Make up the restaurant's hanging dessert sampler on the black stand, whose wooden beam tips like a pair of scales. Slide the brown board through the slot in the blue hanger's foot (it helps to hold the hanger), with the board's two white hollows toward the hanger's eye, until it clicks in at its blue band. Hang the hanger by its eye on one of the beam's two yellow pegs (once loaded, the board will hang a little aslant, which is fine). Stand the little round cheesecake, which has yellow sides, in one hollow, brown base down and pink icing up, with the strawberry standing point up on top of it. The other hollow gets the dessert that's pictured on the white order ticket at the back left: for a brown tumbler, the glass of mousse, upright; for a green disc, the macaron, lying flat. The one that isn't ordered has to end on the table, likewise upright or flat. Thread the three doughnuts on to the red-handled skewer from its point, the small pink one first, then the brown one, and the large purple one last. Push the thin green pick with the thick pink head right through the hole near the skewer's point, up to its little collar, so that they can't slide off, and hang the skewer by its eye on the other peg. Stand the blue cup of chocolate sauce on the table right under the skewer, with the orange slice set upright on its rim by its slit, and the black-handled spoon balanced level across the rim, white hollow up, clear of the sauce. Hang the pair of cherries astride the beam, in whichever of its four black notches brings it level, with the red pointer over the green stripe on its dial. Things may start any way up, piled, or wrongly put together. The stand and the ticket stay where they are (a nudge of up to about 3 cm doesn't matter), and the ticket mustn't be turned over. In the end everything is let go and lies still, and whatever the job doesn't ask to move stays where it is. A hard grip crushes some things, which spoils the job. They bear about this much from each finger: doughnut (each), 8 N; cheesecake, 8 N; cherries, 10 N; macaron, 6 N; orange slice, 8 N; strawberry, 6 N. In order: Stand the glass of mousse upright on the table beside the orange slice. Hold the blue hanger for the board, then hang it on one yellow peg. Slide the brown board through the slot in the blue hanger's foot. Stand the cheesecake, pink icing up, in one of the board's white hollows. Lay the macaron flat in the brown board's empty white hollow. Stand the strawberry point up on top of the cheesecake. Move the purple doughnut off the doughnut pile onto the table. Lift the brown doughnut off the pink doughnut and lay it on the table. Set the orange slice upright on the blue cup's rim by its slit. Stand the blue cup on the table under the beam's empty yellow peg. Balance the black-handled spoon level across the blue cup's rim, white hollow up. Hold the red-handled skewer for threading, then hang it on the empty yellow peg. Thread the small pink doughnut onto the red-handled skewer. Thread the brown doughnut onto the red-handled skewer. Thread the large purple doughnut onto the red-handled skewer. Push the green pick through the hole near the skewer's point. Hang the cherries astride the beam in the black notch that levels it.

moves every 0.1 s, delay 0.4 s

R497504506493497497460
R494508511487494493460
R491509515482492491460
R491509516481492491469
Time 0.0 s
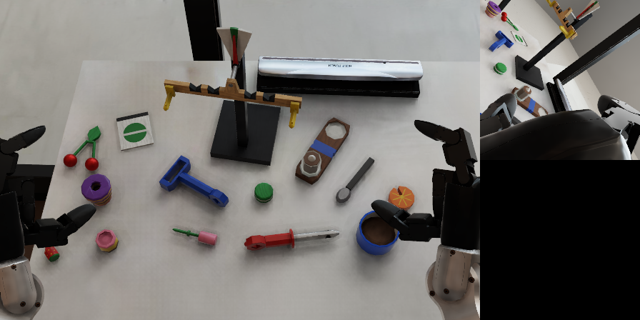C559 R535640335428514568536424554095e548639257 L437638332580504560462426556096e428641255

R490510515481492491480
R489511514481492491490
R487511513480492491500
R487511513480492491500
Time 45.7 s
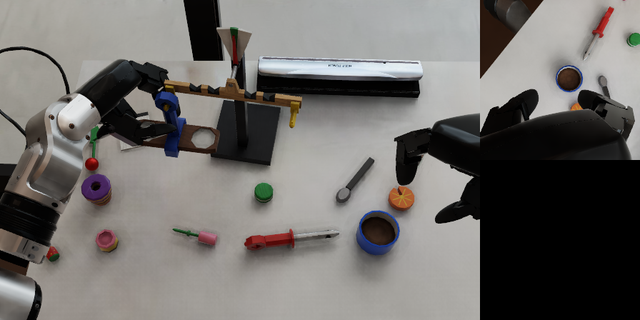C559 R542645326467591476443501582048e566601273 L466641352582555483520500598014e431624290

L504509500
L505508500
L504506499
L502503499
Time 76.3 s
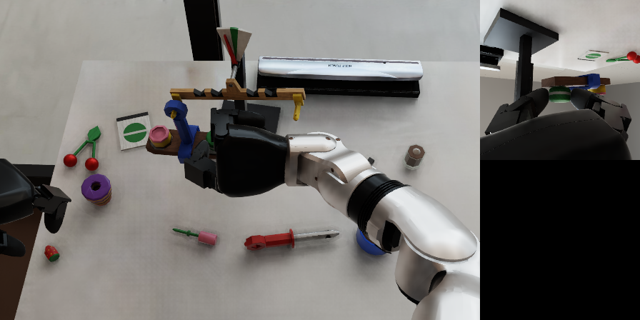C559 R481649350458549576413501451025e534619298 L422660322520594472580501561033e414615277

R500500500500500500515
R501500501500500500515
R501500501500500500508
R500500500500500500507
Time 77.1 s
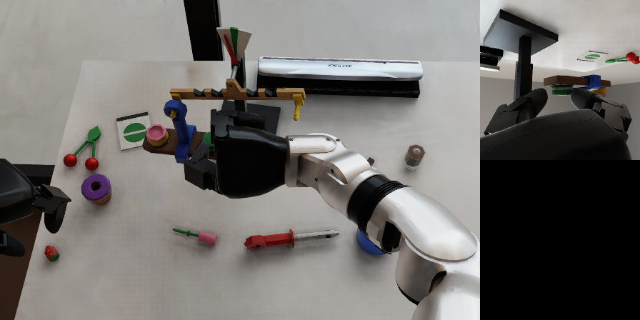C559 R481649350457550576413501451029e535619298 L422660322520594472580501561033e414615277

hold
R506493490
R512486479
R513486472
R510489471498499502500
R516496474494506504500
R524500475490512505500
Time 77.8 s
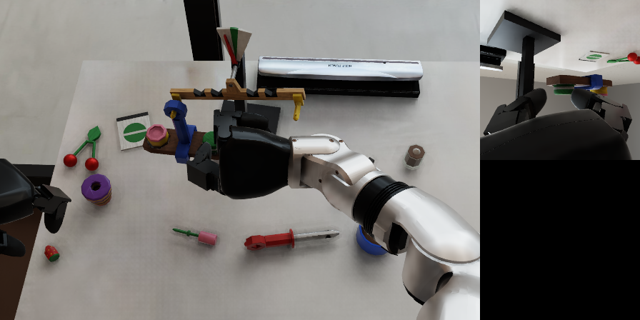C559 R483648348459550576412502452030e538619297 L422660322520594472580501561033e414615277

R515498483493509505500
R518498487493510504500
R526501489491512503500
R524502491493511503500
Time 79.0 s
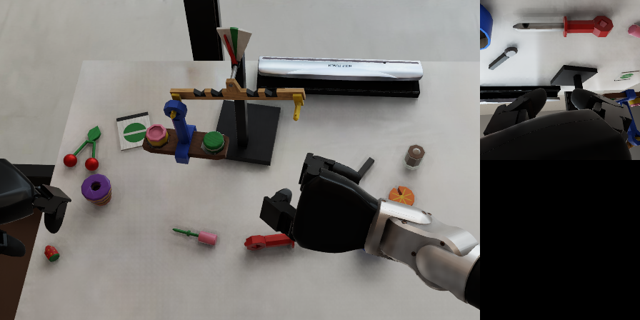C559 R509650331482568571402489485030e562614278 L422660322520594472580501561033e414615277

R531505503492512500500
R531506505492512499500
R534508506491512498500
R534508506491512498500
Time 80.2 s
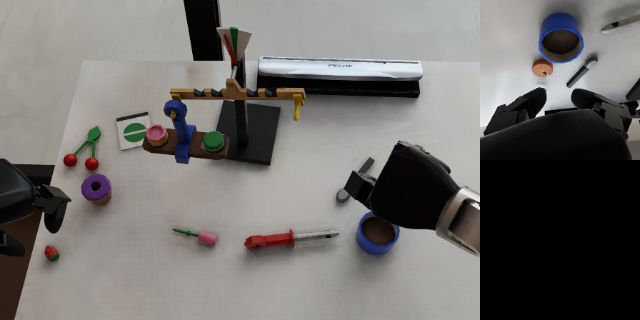C559 R537657335508584553403496522030e565608274 L422660322520594472580501561033e414615277

R510504503498503499500
R509504503497503499500
R506502501
R504501500
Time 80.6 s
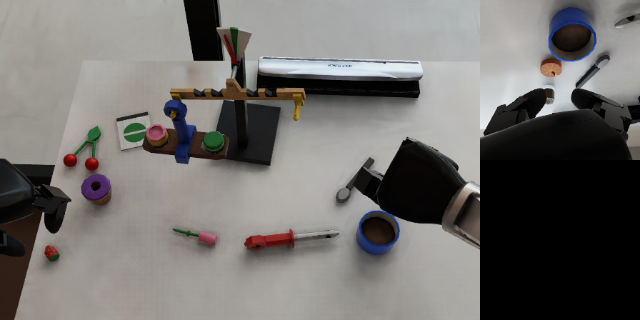C559 R540658337512585551403498525030e564609275 L422660322520594472580501561034e414615277

R503500499
R503500500
R502500500
R503500500
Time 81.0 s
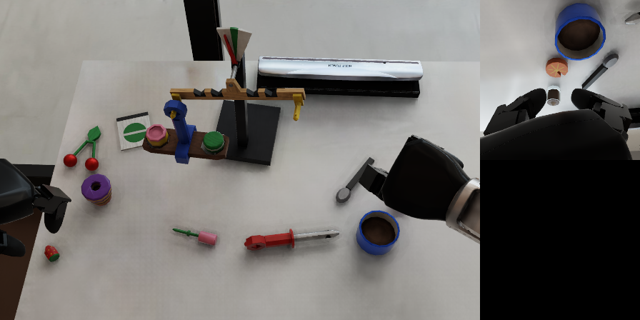C559 R542659338514586549404500527030e564609276 L422660322520594472580501561034e414615277

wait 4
L501510500500500499495
L502517499500499499495
L501521498499500500495
L500518498499500501495
L499516498
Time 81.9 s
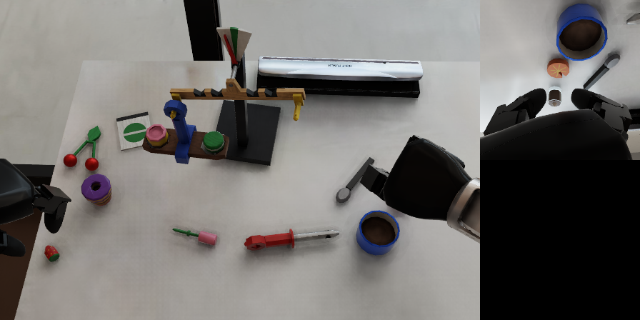C559 R543659338514587548404500528030e564609276 L422661322521594473579499561034e414615277

L500512498
L500511499
L501510499
L500511498
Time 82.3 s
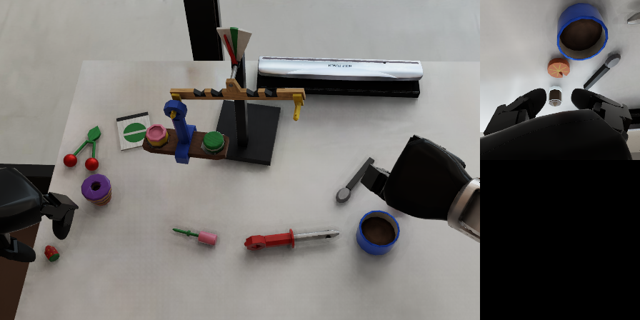C559 R543659337514587548404500528030e564609276 L423666321522594472579499561031e416617279

L500510499
L500508499
L499505498
L499502499
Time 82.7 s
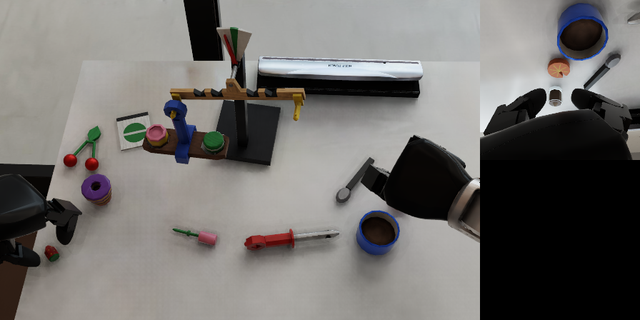C559 R543659337514587548404500528030e564609276 L423670321522594472579499561031e417618280

L500502499
L500502499
L500502499
L500502499
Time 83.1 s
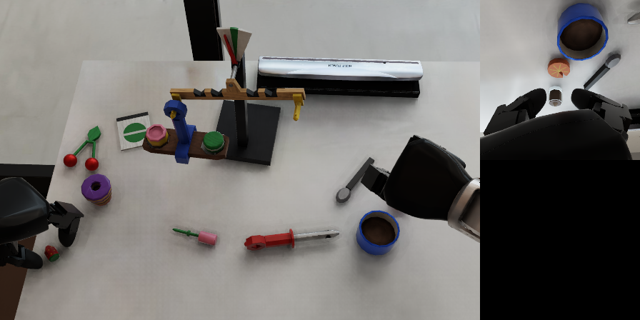C559 R543659337514587548404500528030e564609276 L423671321522594473579499561030e418619282

L500502499
L500502499
L500502499
L500501499500500500495
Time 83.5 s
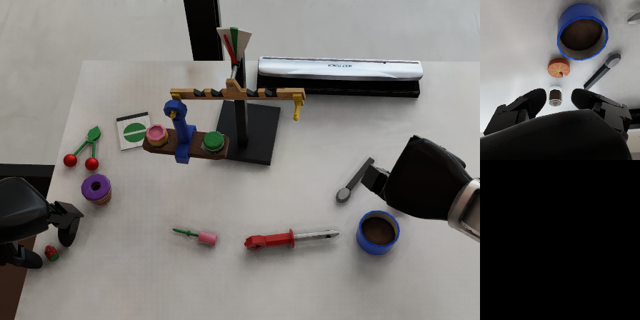C559 R543659337514587548404500528030e564609276 L423671321522594472579500561030e418619282

L500501499500500500495
L501501499500500500495
L501500500500500499495
L502500500500500499495
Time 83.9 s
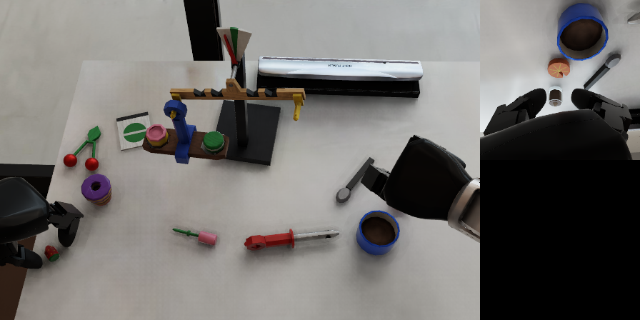C559 R543659337514587548404500528030e564609276 L423671321521594472579500561029e418619282

L502500499500500499495
L502500500500500499495
L503499501500500498495
L503500500500500498495
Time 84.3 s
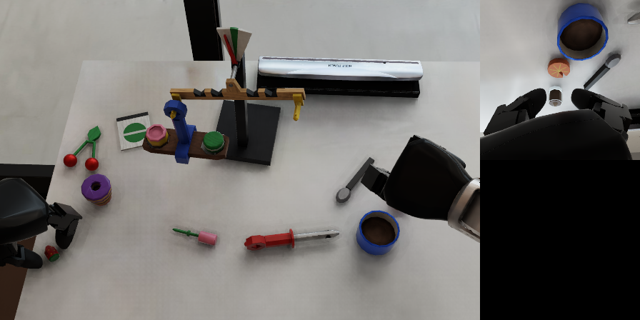C559 R543659337514587548404500528030e564609276 L423672321521594472579501561025e418619281

L502500499500501499495
L501499500500501500495
L500499500500500500495
L499499500500500500495
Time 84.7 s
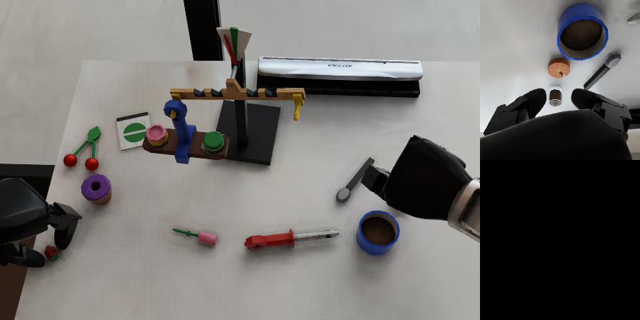C559 R543659337514587548404500528030e564609276 L423672321521594473579500562020e418619282

L499499501501500500495
L499499501
hold
hold
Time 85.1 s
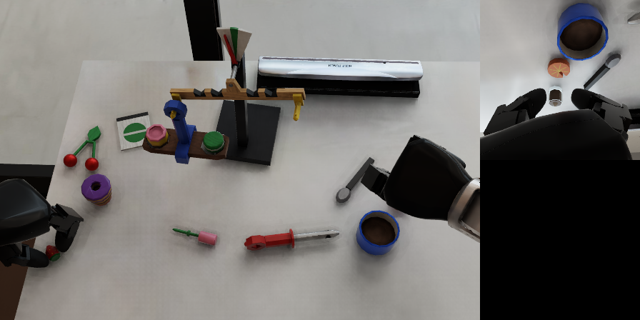C559 R543659337514587548404500528030e564609276 L423672321522593472579500561015e418619282

L498499501
hold
hold
hold
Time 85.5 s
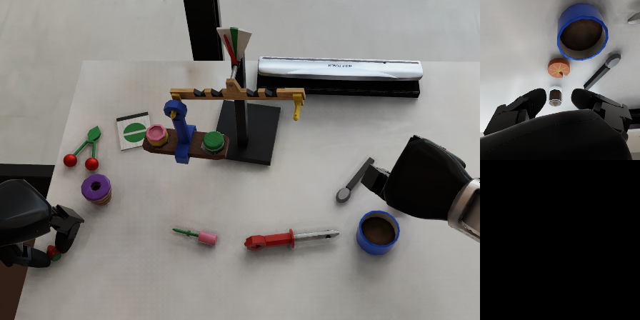C559 R543659337514587548404500528030e564609276 L424672321522593472580500560013e418619282

hold
L501489502
L501478503
L505475508506503499500
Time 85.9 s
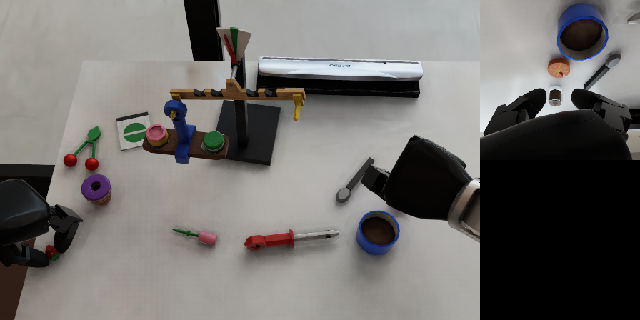C559 R543659337514587548404500528030e564609276 L423672321522594472579499561013e418618281

L509479511511506500500
L508485511516508502500
L507486513519508502500
L506487514521509503500
L505490514521509504500
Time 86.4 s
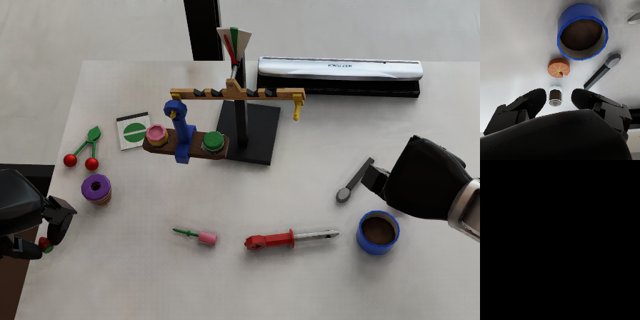C559 R543659337514587548404500528030e564609276 L423666322519595475581499558013e415617278

L504491513521509504500
L504490514521509504500
L503490514521509504500
L503490514521509505500
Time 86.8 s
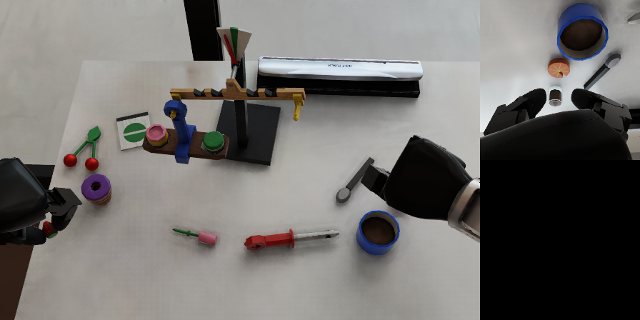C559 R543659337514587548404500528030e564609276 L425662325515599493586490550013e413616275

L502491513521509505500
L503492512520509505500
L505492512520509504500
L508492512520509504500
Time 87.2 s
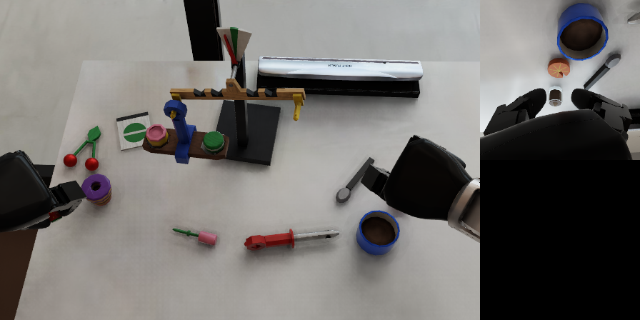C559 R543659337514587548404500528030e564609276 L427659330512597519592482534013e412616273

L512490514520509504500
L516488515520509505500
L522485517520509505500
L527481519521510504500
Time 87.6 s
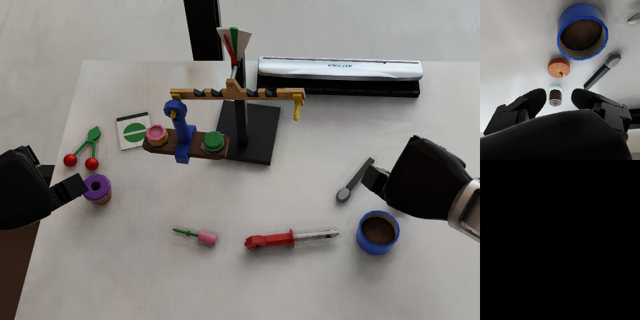C559 R543659337514587548404500528030e564609276 L428656335510591541596480519013e413617273

L531480519520509504500
L533480519519509504500
L525485514514506503500
L526487513515506503500
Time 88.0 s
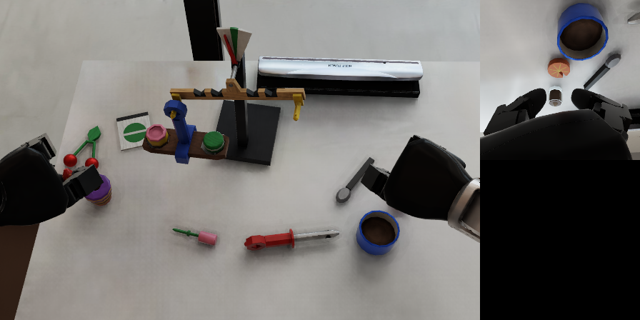C559 R543659337514587548404500528030e564609276 L435651341512579560598482504013e415619275

L527488513516506504500
L523490511513506503500
L519493509512505503500
L518495507512505502500
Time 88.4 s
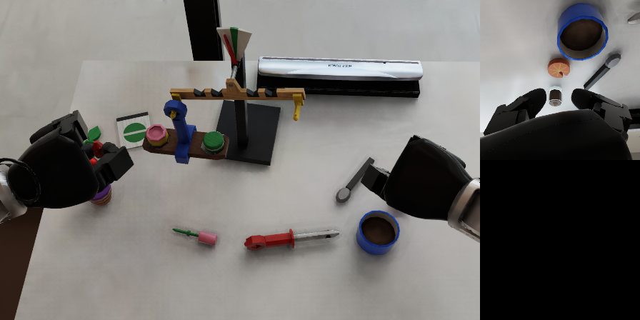C559 R543659337514587548404500528030e564609276 L444646346515567573599486492013e417621279

L519495507512505502500e507498511
L514495506509504502500e504494510
L512499503508503501500
L510502501507503500500
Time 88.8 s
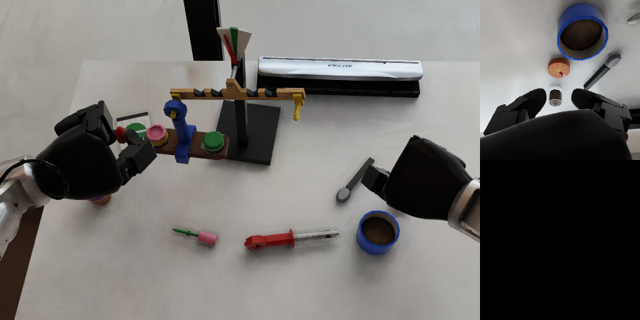C559 R543659337514587548404500528030e564609276 L451644349518557580598490484013e420622281

L511501502507503500500
L510501502507503501500
L510500502507503501500
L510499502507503501500e506497508
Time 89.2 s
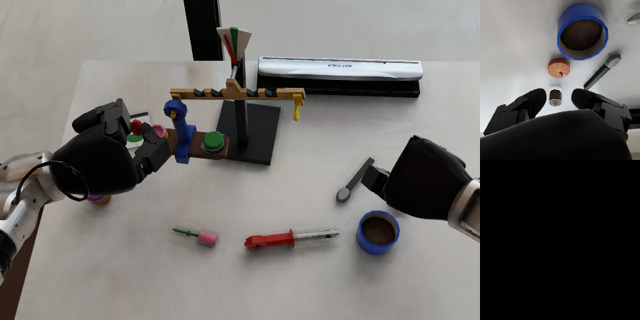C559 R543659337514587548404500528030e564609276 L456643351522547586597495478013e423622284

L508499502506503501500e504495507
L505499501503501499500
L502501500
L503498500
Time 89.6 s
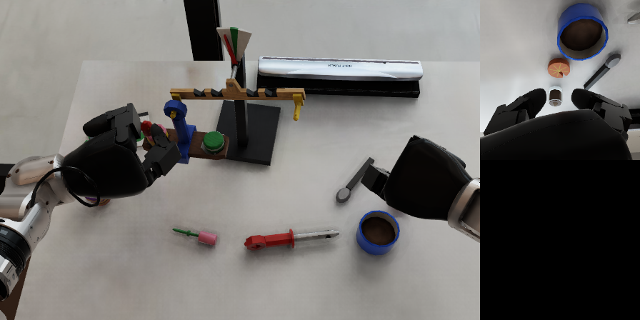C559 R543659337514587548404500528030e564609276 L459644351524542588597498475013e425623286

L503498500
L503498500
L502498500
hold
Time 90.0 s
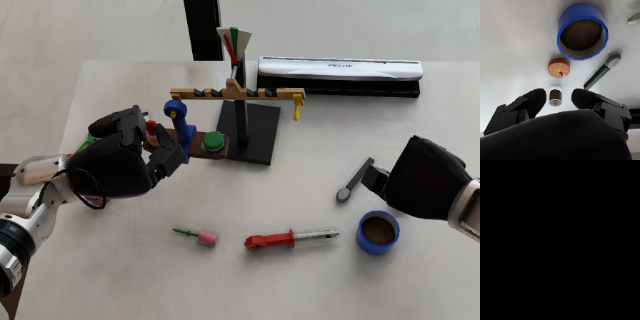C559 R543659337514587548404500528030e564609276 L459645352525539589596500473013e425622287

hold
hold
hold
L499502502
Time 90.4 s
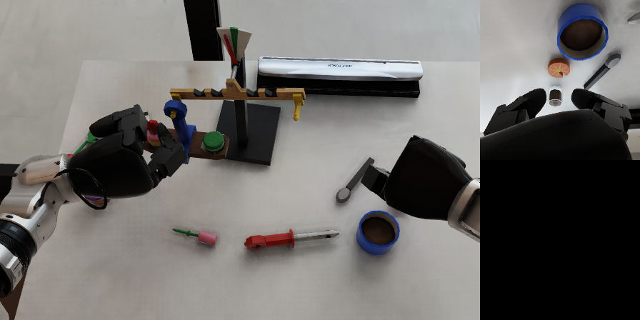C559 R543659337514587548404500528030e564609276 L460644351525539589596499473013e425622287

L499503503
L498504504
L499502505
L500502504
L499503502
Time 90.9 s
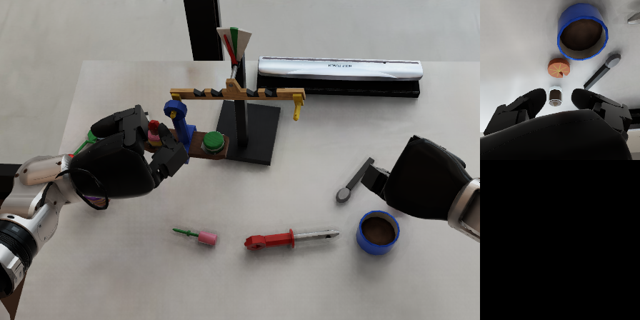C559 R543659337514587548404500528030e564609276 L460645352525539589596499473013e426623287

hold
hold
hold
hold
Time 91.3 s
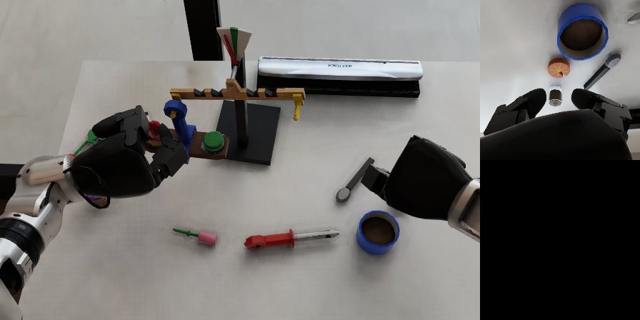C559 R543659337514587548404500528031e564609276 L460647353525539589596499473013e428623288

hold
L501499500500501500514
L501499500500501500514
L501499501500500500508
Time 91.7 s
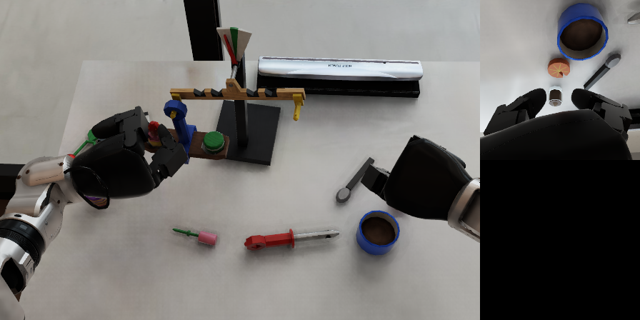C559 R543659337514587548404500528031e564609276 L460647353525539589596499473013e428624289

L500500500499500500506
L500500500499500500505
L500500500499500500505
L500500501500500500505
